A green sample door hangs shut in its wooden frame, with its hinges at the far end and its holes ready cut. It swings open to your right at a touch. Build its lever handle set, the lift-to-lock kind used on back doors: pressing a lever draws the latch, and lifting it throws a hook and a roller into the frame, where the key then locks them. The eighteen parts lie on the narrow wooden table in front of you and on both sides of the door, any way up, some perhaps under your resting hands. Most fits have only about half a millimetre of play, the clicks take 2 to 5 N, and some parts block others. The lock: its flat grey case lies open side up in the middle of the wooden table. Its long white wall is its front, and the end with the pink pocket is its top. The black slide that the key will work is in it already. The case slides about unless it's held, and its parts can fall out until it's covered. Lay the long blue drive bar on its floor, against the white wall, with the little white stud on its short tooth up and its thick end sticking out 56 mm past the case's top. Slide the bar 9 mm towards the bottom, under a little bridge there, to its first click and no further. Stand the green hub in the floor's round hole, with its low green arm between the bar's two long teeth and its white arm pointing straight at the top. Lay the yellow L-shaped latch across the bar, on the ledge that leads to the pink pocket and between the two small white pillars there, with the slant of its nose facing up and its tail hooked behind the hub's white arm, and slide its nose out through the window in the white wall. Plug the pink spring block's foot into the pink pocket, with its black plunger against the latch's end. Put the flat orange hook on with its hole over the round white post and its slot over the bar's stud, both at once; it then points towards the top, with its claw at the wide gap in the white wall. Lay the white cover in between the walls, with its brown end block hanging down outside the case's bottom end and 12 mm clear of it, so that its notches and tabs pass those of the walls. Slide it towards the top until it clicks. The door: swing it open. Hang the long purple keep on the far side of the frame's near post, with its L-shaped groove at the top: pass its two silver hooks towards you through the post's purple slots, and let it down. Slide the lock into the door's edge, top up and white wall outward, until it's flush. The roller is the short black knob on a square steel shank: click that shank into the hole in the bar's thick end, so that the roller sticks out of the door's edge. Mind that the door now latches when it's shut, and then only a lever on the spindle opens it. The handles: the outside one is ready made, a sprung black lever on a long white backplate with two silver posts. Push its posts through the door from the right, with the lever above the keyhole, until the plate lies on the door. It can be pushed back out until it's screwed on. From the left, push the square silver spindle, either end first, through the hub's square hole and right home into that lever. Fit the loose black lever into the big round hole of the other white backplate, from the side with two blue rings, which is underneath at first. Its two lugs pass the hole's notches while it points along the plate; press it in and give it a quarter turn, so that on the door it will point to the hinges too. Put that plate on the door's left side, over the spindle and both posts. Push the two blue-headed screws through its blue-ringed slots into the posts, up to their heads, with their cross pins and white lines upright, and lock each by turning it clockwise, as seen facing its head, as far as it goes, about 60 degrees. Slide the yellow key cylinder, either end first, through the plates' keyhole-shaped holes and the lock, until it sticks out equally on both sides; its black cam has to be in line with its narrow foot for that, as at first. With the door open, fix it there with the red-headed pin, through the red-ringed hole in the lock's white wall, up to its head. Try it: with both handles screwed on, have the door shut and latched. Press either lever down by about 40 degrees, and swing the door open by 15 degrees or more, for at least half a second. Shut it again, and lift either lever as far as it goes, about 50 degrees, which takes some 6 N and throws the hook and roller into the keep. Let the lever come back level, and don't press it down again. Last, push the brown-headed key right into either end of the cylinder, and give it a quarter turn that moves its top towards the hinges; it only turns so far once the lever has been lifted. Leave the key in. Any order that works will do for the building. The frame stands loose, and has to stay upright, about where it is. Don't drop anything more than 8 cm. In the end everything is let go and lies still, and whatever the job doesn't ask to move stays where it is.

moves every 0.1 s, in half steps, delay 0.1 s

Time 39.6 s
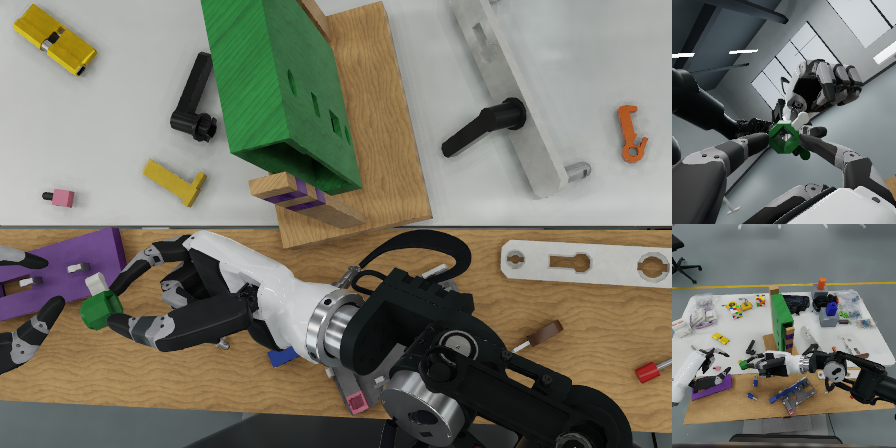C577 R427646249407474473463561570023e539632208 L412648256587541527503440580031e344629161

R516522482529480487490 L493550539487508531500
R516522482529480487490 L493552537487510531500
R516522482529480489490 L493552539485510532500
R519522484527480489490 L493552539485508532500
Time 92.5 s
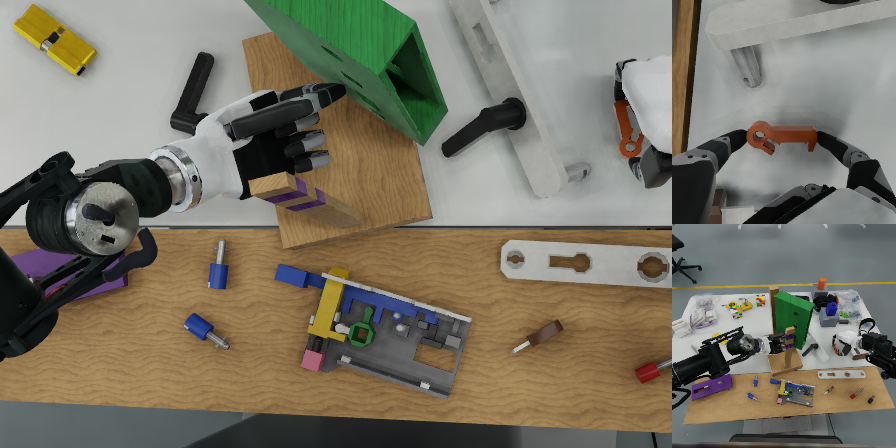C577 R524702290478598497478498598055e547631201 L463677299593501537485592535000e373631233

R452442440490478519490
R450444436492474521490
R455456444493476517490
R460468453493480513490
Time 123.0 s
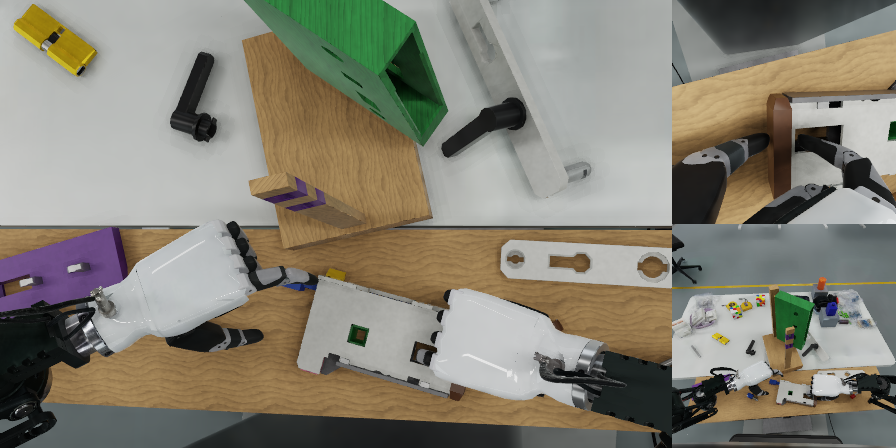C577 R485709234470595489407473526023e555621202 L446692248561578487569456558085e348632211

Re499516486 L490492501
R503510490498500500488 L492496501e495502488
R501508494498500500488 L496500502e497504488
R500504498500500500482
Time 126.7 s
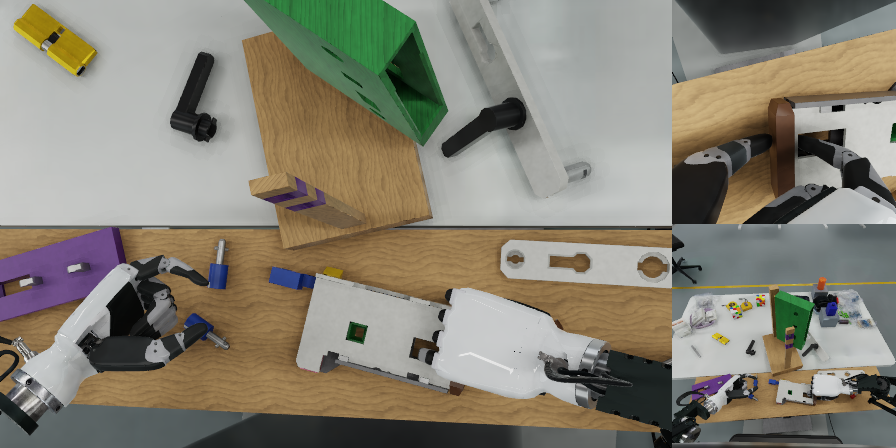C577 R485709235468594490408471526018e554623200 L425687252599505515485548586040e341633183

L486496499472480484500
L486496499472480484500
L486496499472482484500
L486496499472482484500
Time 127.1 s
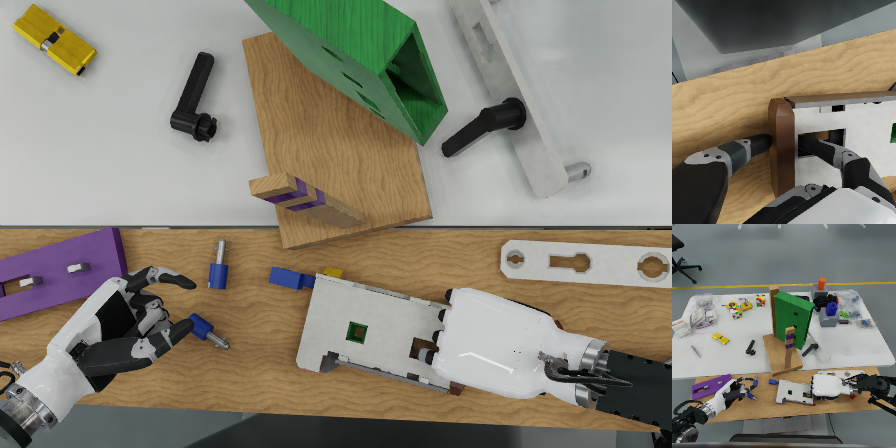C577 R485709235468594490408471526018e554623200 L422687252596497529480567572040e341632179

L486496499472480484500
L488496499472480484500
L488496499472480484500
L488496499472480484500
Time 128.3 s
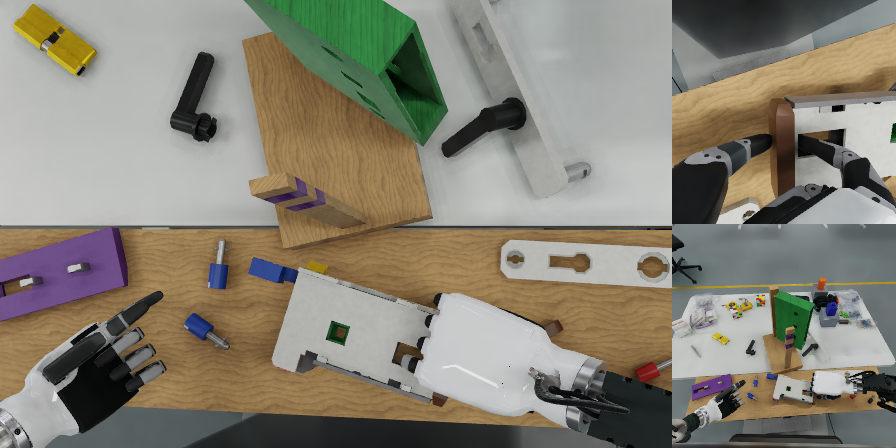C577 R482695235468594494411472536018e561615196 L412687252573498568489598515040e341631170

R460462500503516506490 L496496500485490489500
R458476502502516504490 L514496517491494493500
R443476515504526504490 L529498530487490491500
R444474507503516508490 L524494526491494493500
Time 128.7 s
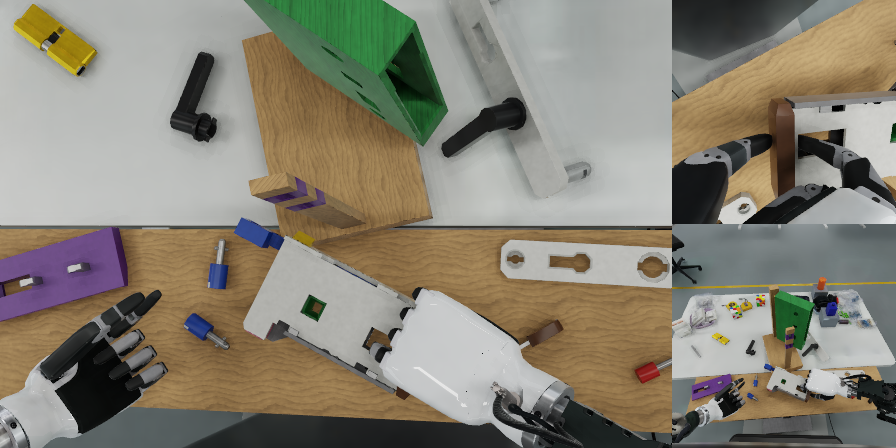C577 R473690237466594502419469550018e561617195 L414687254567501574495600503040e343632170

R443480509503512508490 L513496511
R440484524503520506490
R434480520503518508490
R457486508503508506490
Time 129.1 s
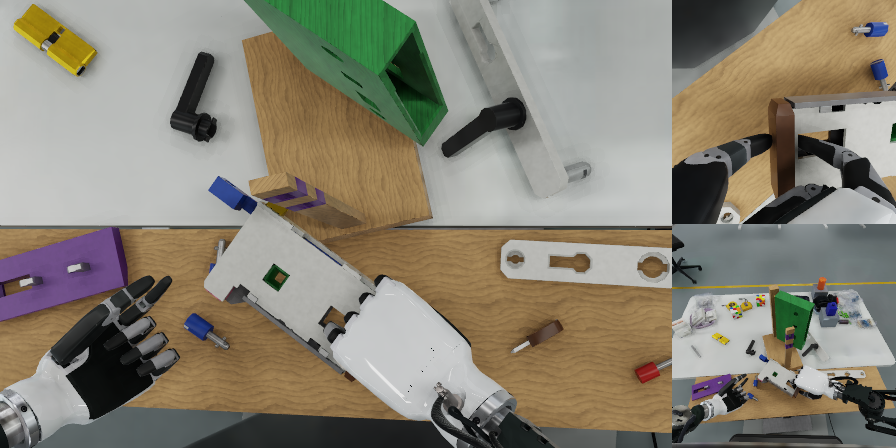C577 R463688240464593507427467560018e557622196 L415687256567501574496600503040e345635172

R465486509502506504490
R467488515502508504490
R461486512503506506490
R469490511502506504490 Le491492511
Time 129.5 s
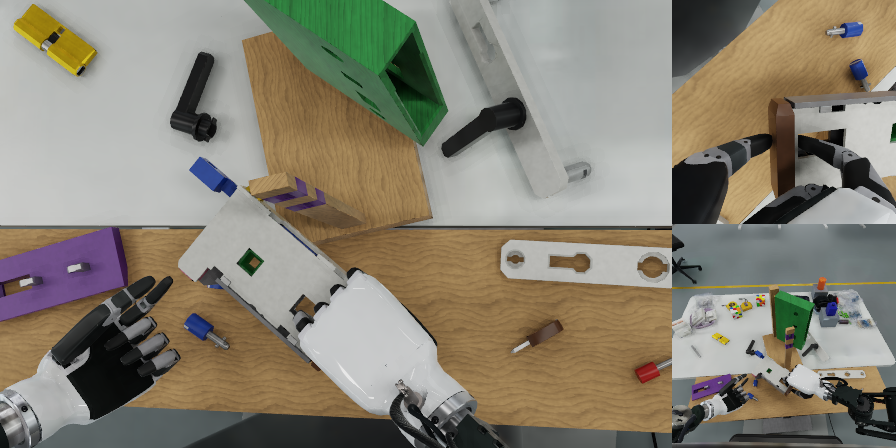C577 R457688242463593509431466564018e553627198 L415687256567501574496600502040e344635173

R475488512504506504490 Le489492511
R481488510504504504490
R483490508502504502490
R485492509
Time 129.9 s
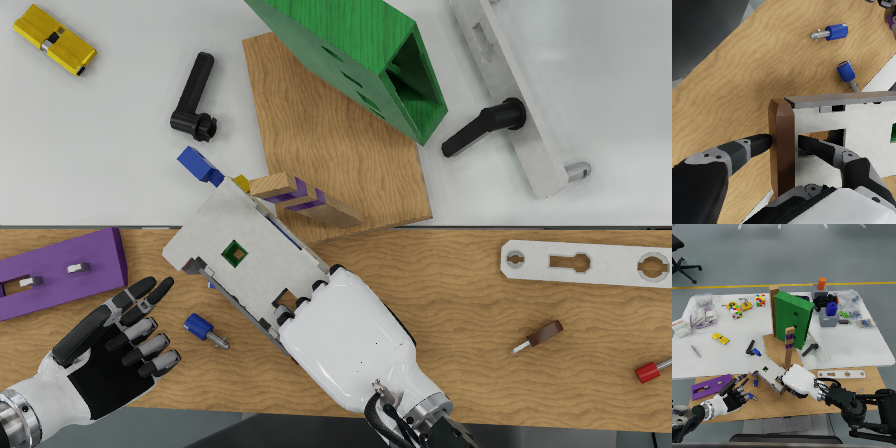C577 R454688243464592512434465567018e550630199 L415687256567501574496600502040e344634173

R483490510502504504490
R485490509
R487490507
R491490507 Le491492511
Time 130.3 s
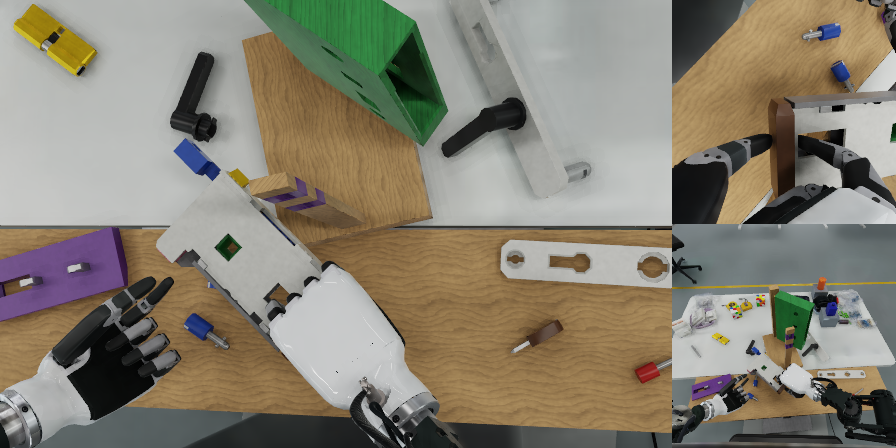C577 R452687244463592512435465568018e548631199 L415687256567501574496600502040e343634174

R495490507 Le491492511
R497490506
R497490506
R497490506
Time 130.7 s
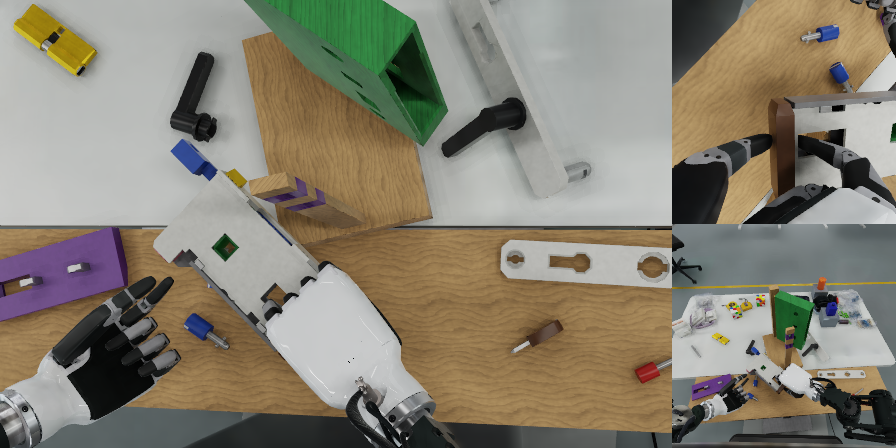C577 R452687244463592512435465568018e547632199 L415687256567501574496600502040e342633175

R497490506
R496494502
R498496502
hold
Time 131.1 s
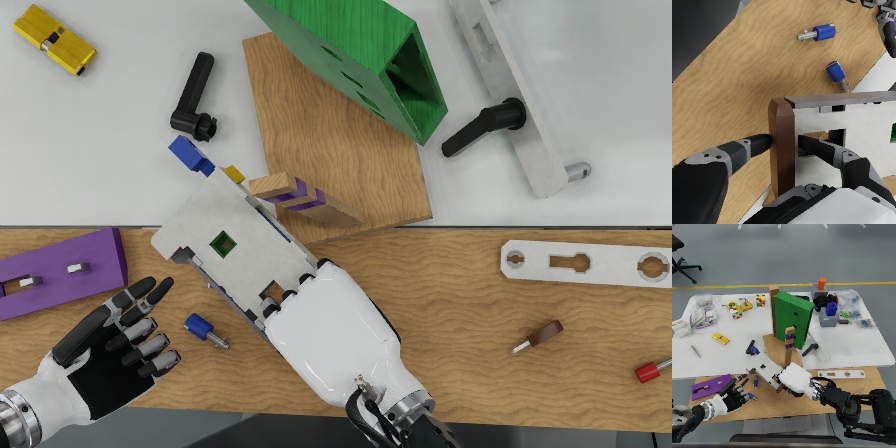C577 R451687244463592513435464567018e547632199 L415687256567501574496600502040e343634175

hold
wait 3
L511500513
L524500524
L531500527500498500500
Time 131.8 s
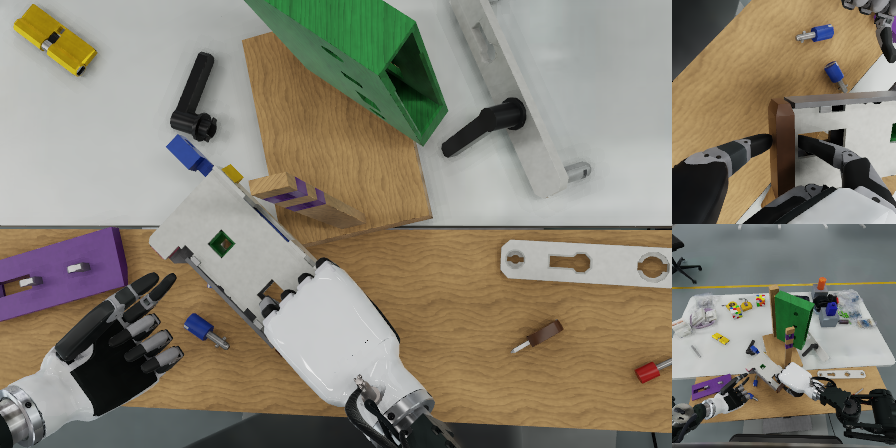C577 R451686244462592513436464567018e547632199 L418687258567501574496600502040e344635177

L526500524
L520500518
L515500515
L511500513e500502526
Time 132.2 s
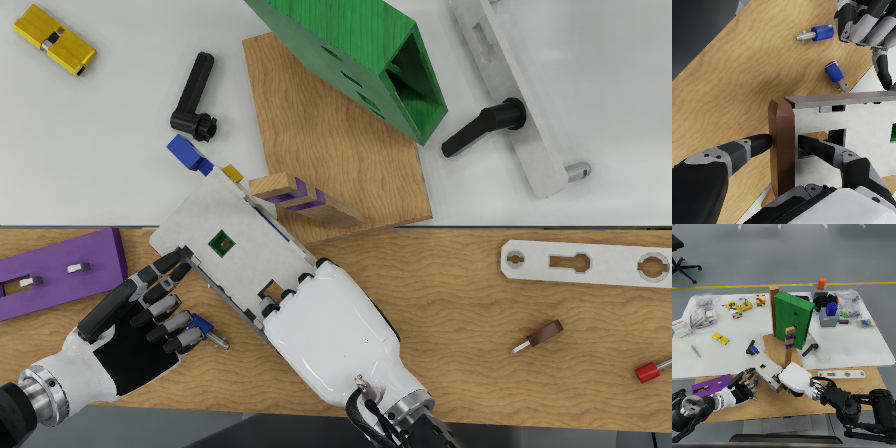C577 R451686244462592513436464567018e547632199 L422687262567501575496600502040e347639181

L509500511e498500526
L509502511
L509502509
L509502509
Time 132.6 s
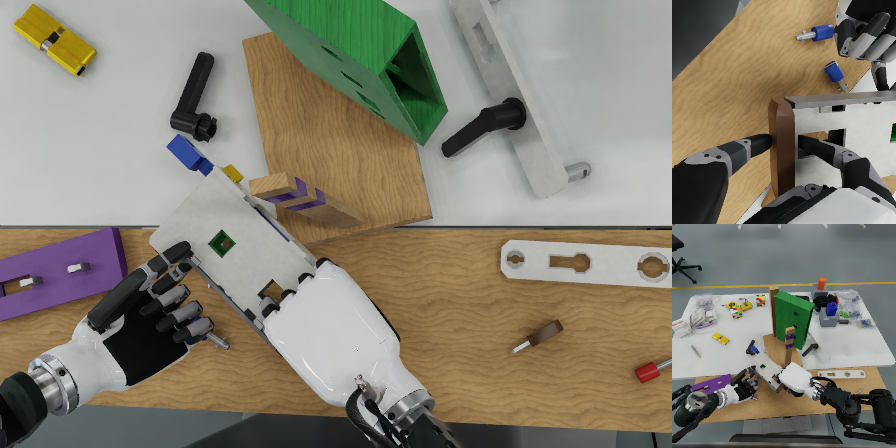C577 R451686245462592513436464567018e547632199 L424686264567501575496600502040e347640185

L507502505498498500487
L504500504498498500487e494494519
L502500502500500500472e490490517
L498502500502502502477
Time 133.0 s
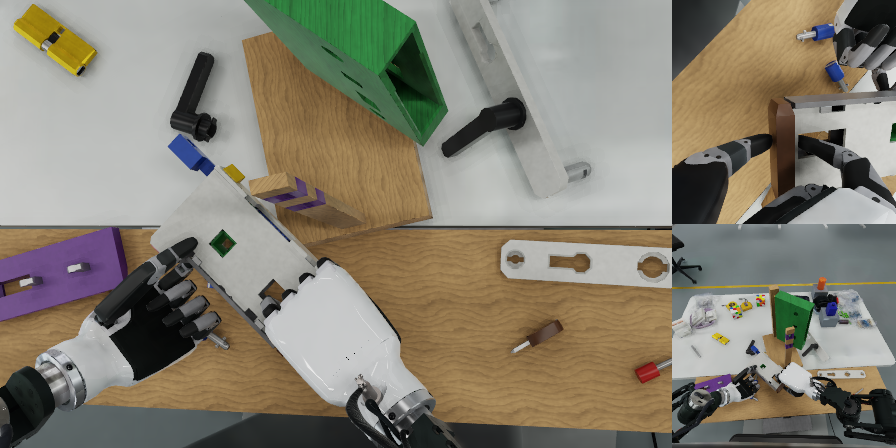C577 R451686245462592513436464567018e548632199 L425686265566502575496600501027e348640187

L498502500500500502479
L498502500500500502479
L500502500500500500479
hold
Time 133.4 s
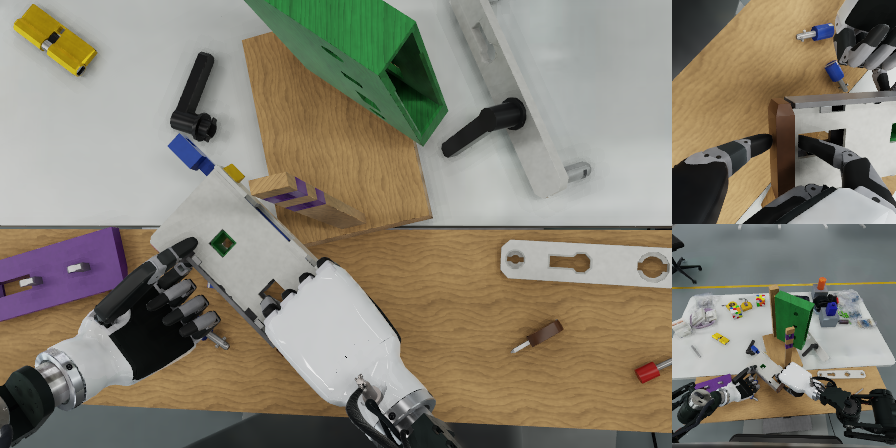C577 R451686245462592514436464567018e548632199 L425686265566501575496600502027e347640187

hold
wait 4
R498500500500500500524
R498500500500500500524
R500500500500500500513
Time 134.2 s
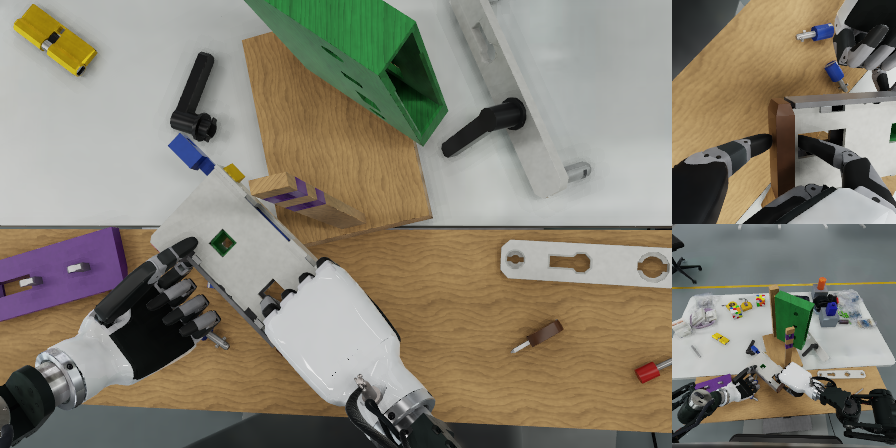C577 R451686245462591514436463567028e547632199 L425687265566502575495600501026e347640188

R504504500500500498505 L502494502
R504504500 L502494502
R504504500 L502494500
R502502500
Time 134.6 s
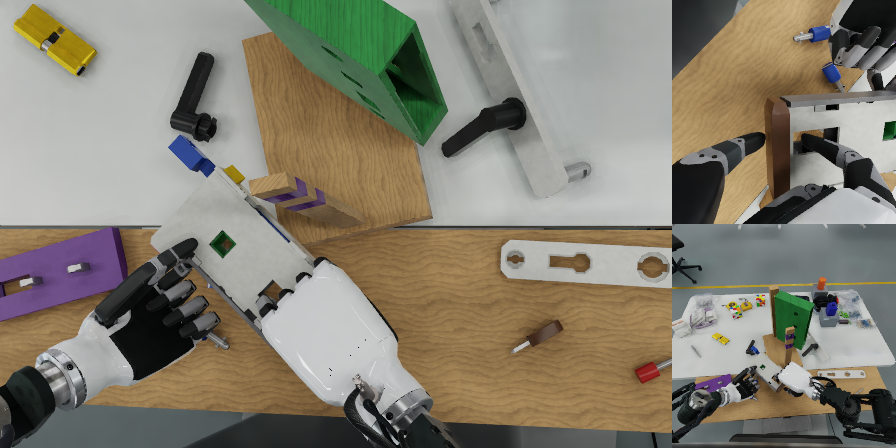C577 R451686245462591514436463567029e547632199 L425687265566502575496600502026e347640188

hold
hold
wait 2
R502498498
R502494498
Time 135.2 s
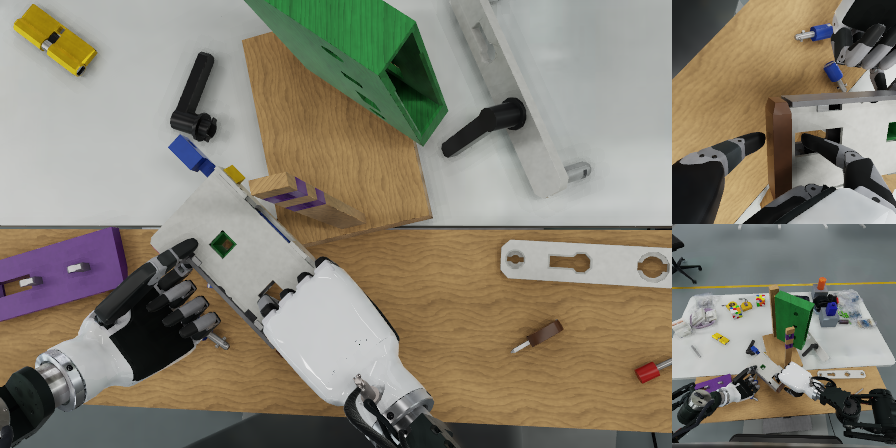C577 R451686245462592514436463567029e548631199 L425687265566502575496600502026e347640187

R506490499
R508484499
R516462497496504502500 Le490488519
R524442494490508505500 Le486486523
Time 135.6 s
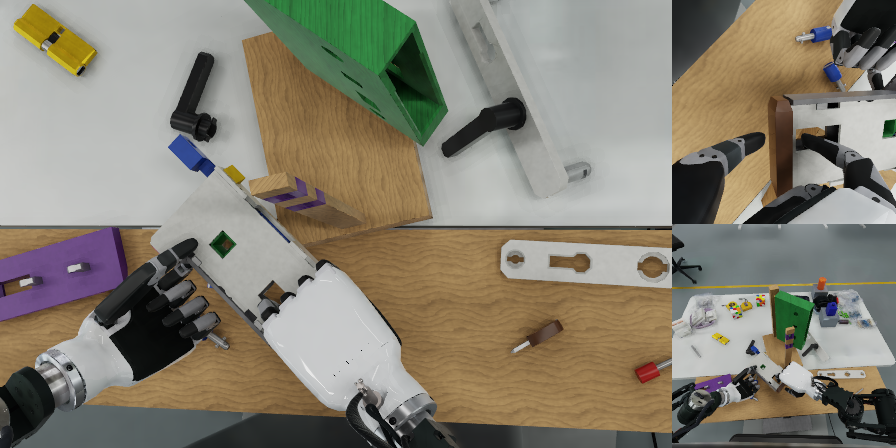C577 R452682243462592512437464568029e549630198 L425687265566502575496600501026e346638188

R518460496481512508512e518496476 L499494486502514502490
R510486499473516511512e504514474 L495490472504526502490
R501508488467518511508 L491492467504532504490
R497504492469520513505 L491492465504532504490
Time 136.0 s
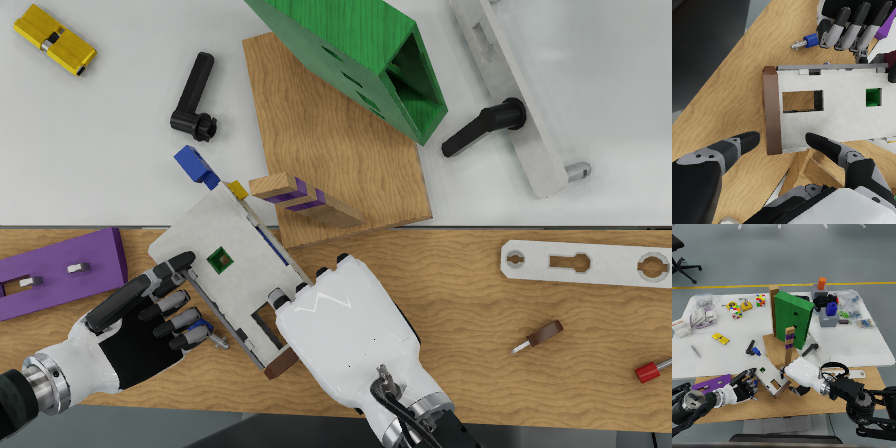C577 R455677243456590500447474581037e552630195 L425685260577501563495600505026e341632191

R495502494469520513500 L491490467504530504490
R498504496469518513500 L491490467504530504490
R498502496469518513500e486524481 L489490469504530502490
R500506498469520511500e484526479 L489490469504528502490
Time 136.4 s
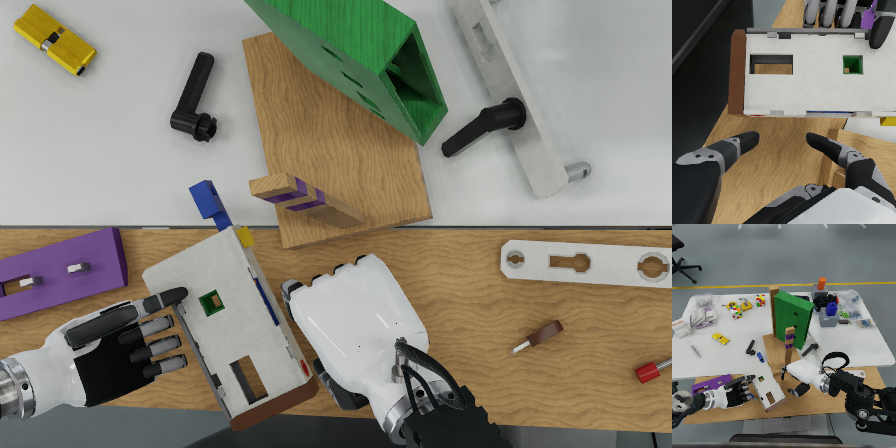C577 R455676244447584488462489592037e550633194 L425682253590500543495599510026e335623194

R495510490467520513500 L487492469504528504490
R498506496469520513500 L489490469504530504490
R498506498469518513500 L491494487502514502490
R498506498469518513500 L494498503
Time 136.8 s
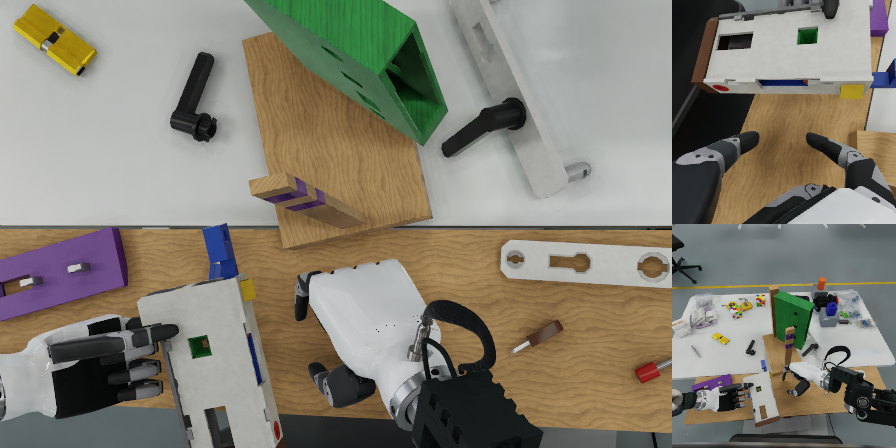C577 R455678242437574477475509596037e548635192 L424681247597502524495599514026e333618196

R500504498469520511500 L496498504
R500504498469520511500 L496498504
R503502508471520511500 L496498504
R507502513473520511500 L496498504
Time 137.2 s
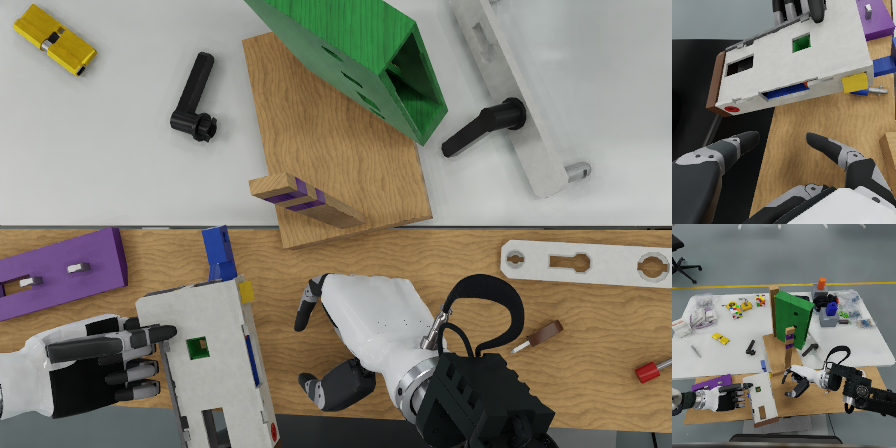C577 R454679241427561469487531594038e548634195 L423681247597502525495599514026e333617197

R507502509473520511500 Le497488512
R504504504471522511500e508478521 Le499490510
R505502506471520511500e506480520
R505500512473520511500
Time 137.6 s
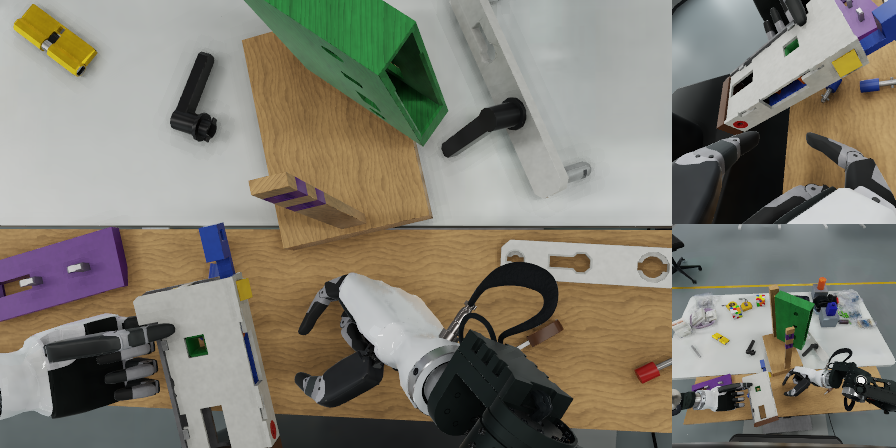C577 R454679241417546468496551586038e550630198 L423681247597501526495599514026e333616198

R505504508471520511500
R500506502469520511500e501494508
R500506502469520511500e503490510
R505502508471520511500
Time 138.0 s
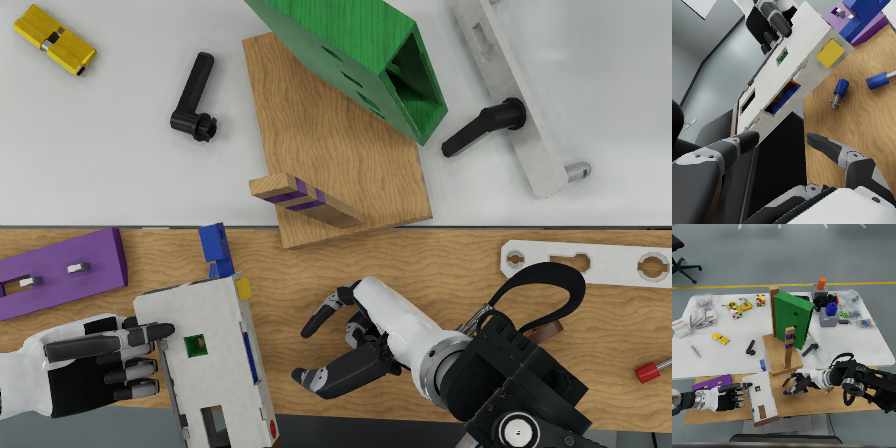C577 R454680240410532471502570571038e550630199 L423681247597501526495599514026e332616198

R505504506471522511500
R502506502469522511500
R500506498469520511500e503492508
R502506502469520511500e505490508
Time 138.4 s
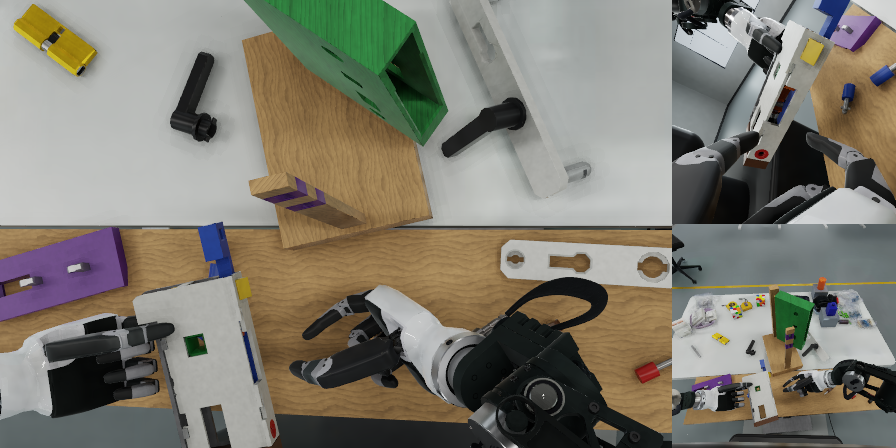C577 R454680240404517479504585552038e550630199 L423681247597501526495599514026e332615198

R505504510471520511500
R505506506471520511500
R502508498469520511500
R500508498467520511500e504494504
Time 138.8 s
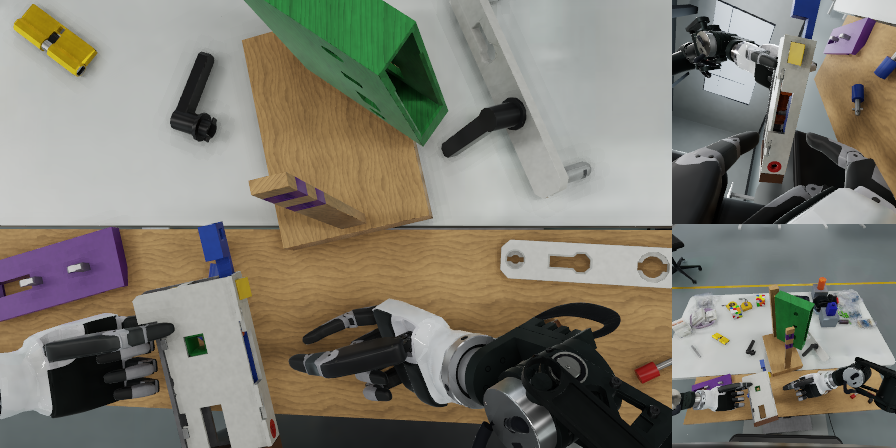C577 R454681240401505491502595532038e550629199 L423681247597501526495599514026e332615198

R490506499479514508500e501488516
R489500511494508503500
R485498507496506502500
R486502503496504500500
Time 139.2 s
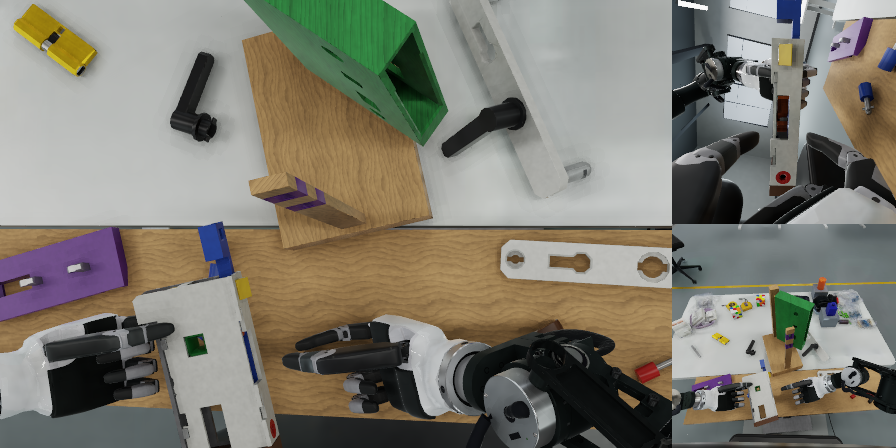C577 R452681240400500498500598521038e549628201 L423681247597501526495599514026e332615198

R488502501496504500500e496484524
R488500501496502502500e499478528
R493494515500502500500
R491498507498504500500 Le499494508
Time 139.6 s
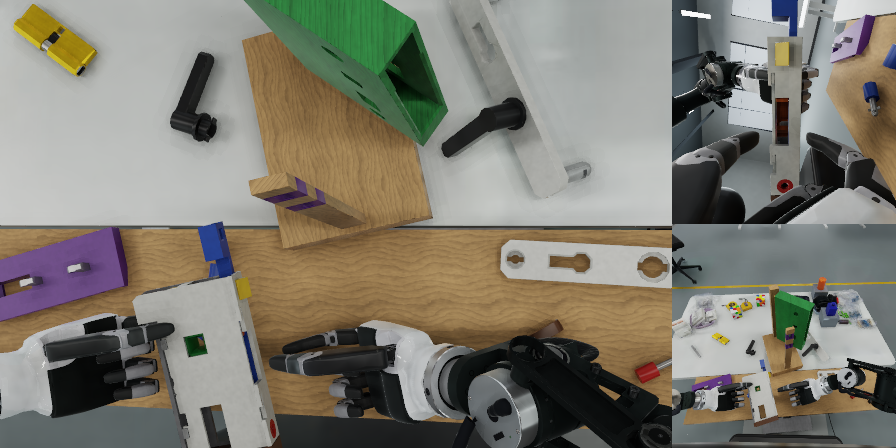C577 R449681240400499499499598518038e548627204 L423681247597501526495599514026e332615198

R490502501 Le499494508
R494500499e499486516
Re501484516
R503494512
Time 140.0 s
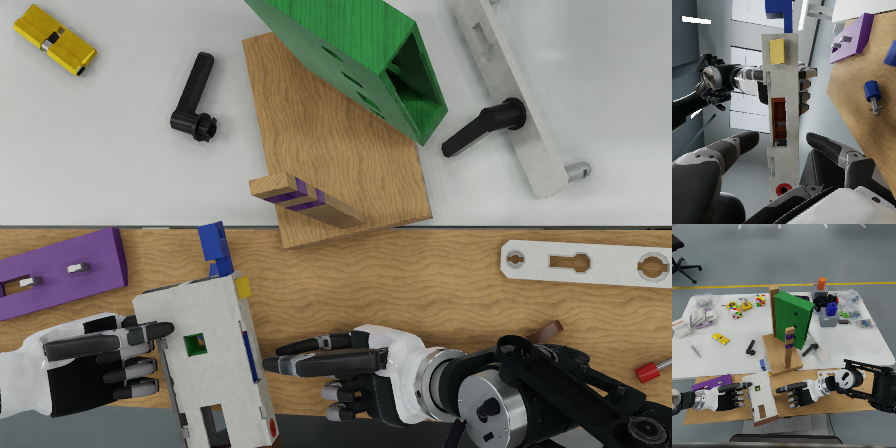C577 R448682239400499500499599517038e548626205 L423681247597501526495599514026e332615199

R501498506
hold
hold
hold
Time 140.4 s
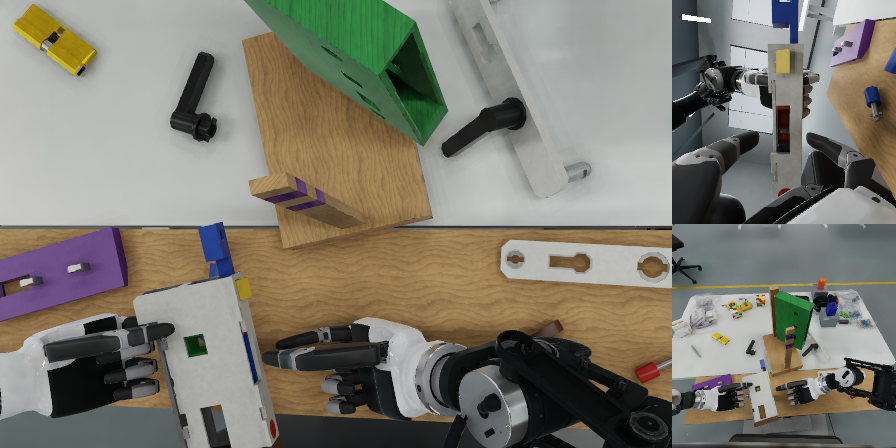C577 R448681240400499500499598517038e548626206 L423681247597501526495599514026e332615199

hold
hold
R486500499
R470500501
R464498499
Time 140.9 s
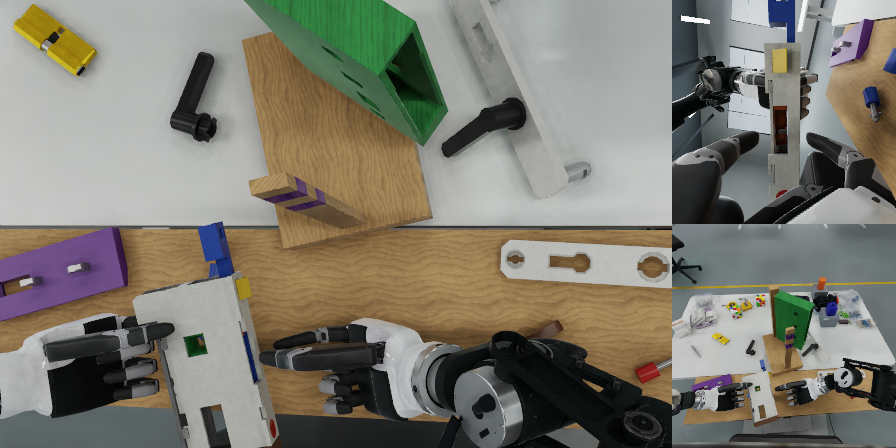C577 R445682240400500501500598517038e546626207 L423681247597501526495599514026e332615199

R468498499500498502500e480494526
R474498498e482490526
R481492508
R484498503
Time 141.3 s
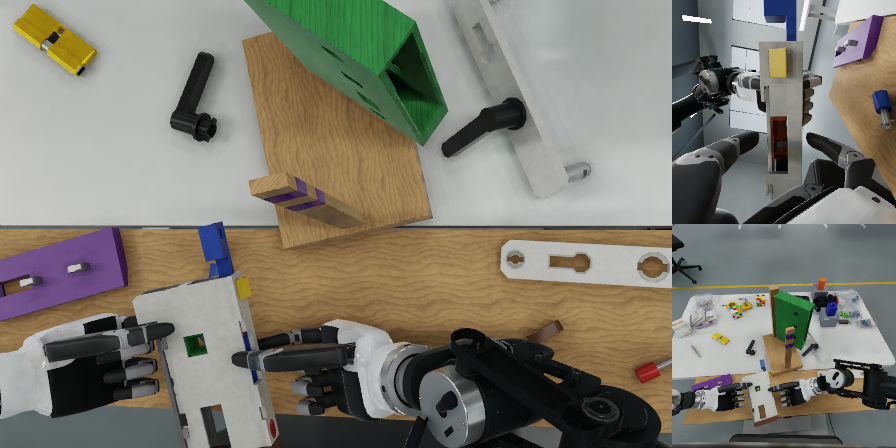C577 R440682240400499500499598517038e543626211 L423681247597501526495599514026e332615199

R486500501
R488500501
R488500499e491492515
R488500501e490490517
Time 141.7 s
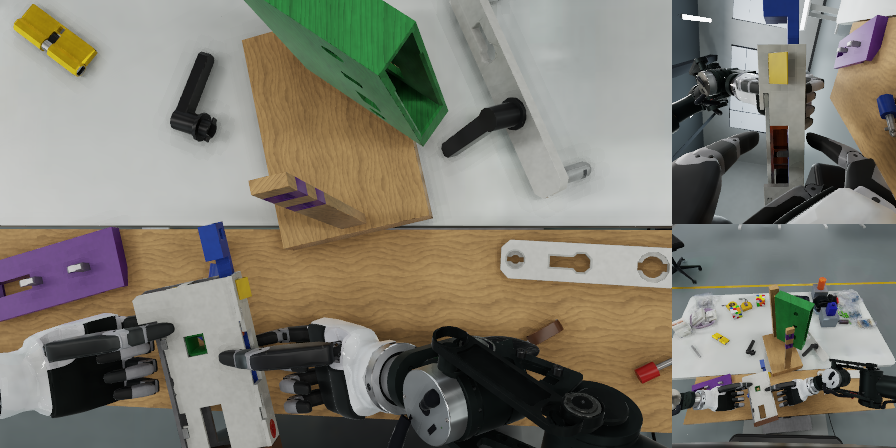C577 R438682239400499500499599516038e541626212 L423681247597501526495599514026e332615199

R490494505502498502483
R494496503500498502483
R498498500500500500468
R500498500500500500476
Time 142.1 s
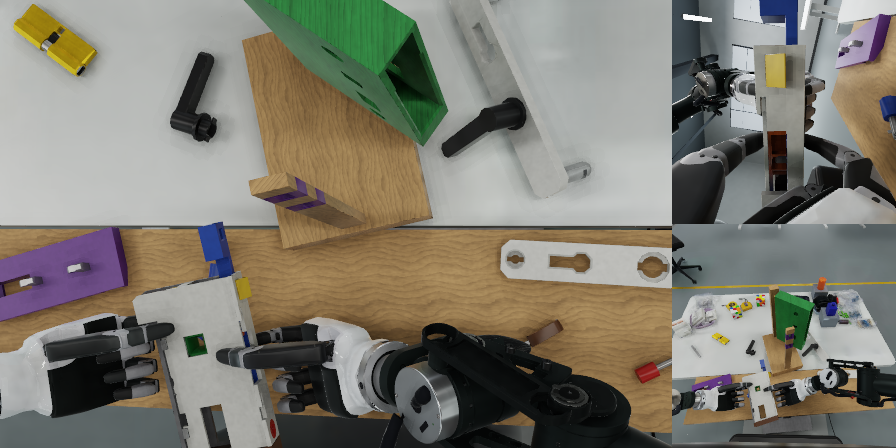C577 R436682240400498500498599517026e540625214 L423681247597501526495599514026e332615199

R500498500500500500479
R500498500500500500479
R500498500500500500479
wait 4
L500500500500500500524
L500500500500500500524
L500502500500500500515
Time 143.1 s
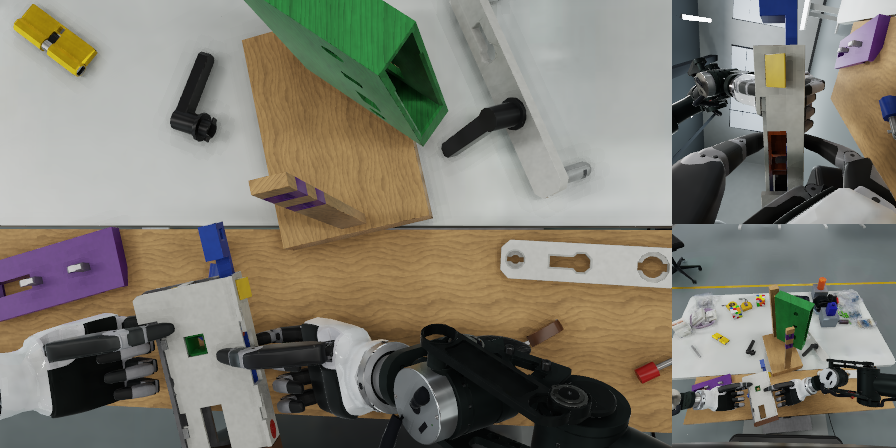C577 R437682240400498500498599517026e540625214 L423681247597501526495599514036e332615199

L500502500500500500505
hold
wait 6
L498500498
L494500499
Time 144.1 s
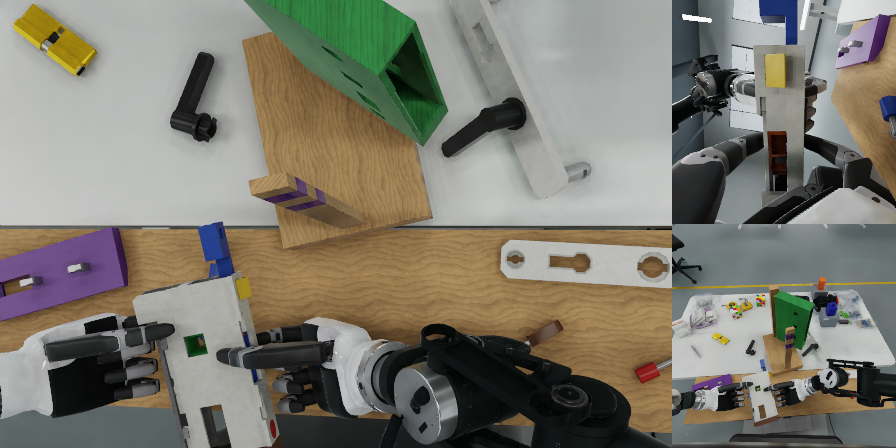C577 R436682240400498500498599517026e540625214 L423681247597501526495599514038e332614199

L486500497
L482500496
L457502496502502502500
L435502494505504506500
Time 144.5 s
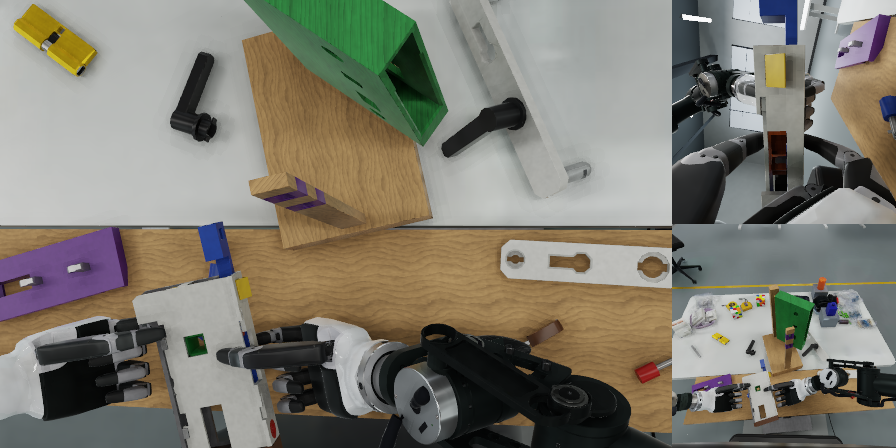C577 R436682240400498500498599517026e540625214 L419680246597500525496599515038e331611198

L447506495505502508500
L462510501511506513540
L461512508520512522540
L457514512522514526522
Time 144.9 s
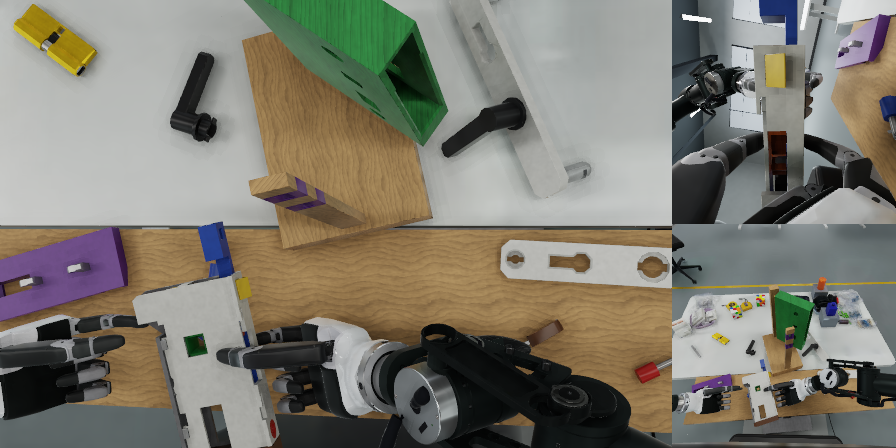C577 R436682240400498500498599517026e540625214 L408682246598509520486596525072e329605196

L463512511522516524507
L463512511524516524500
L461514512524514526500
L463514511522514526500
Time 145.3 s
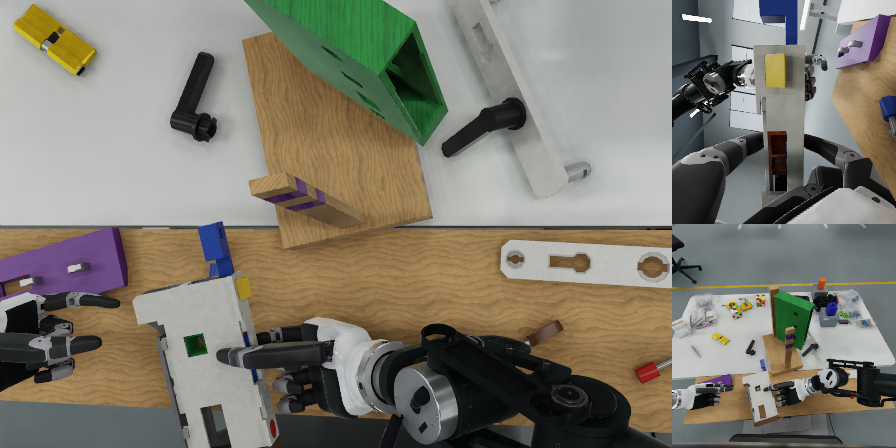C577 R436682240400498500498599517026e540625214 L400685249596525511473586543076e329602196

L467512511522514524500
L465512511522514524500
L465512509522516524500
L465512509522516526500
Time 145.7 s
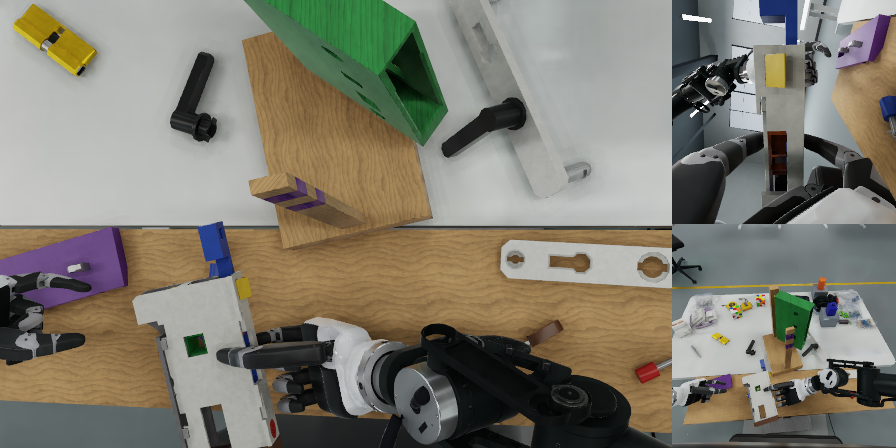C577 R436682240400498500498599517026e540625214 L393688251591541506464571561076e328600196

L463514511522514526500
L465514511524514524500
L463514509522514524500
L463516507520514524500
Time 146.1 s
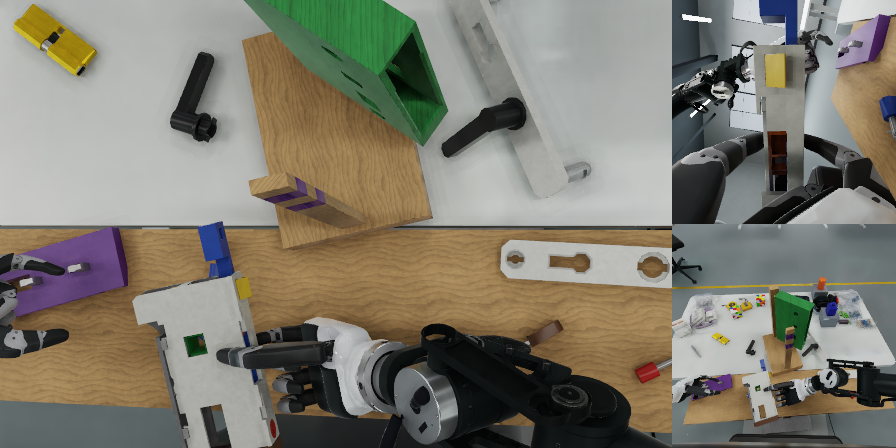C577 R436682240400498500498599517026e540625214 L386690253582557505460551576076e328599196

L463516509522514526500
L463516507522514526500
L465516507522514524500
L463516507522514524500
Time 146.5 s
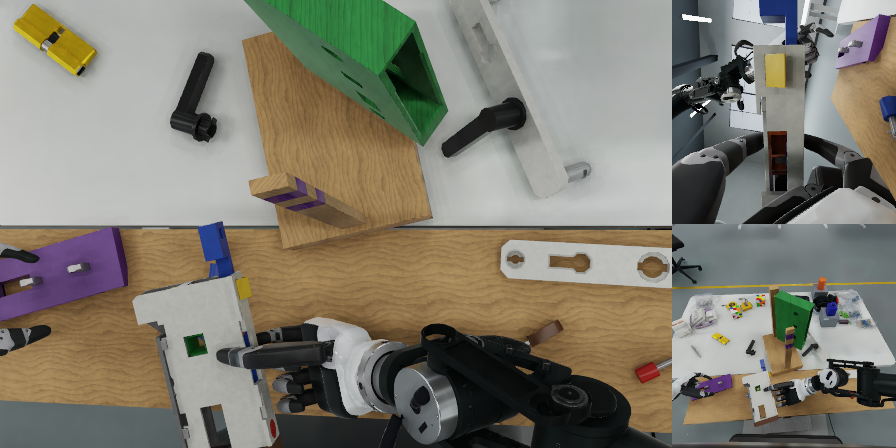C577 R436682240400498500498599517026e540625214 L379693256570571507462529588076e328599195

L463516507522514524500
L465518507522514524500
L465522507520514524500e501526484
L480514504511508515500e500520482
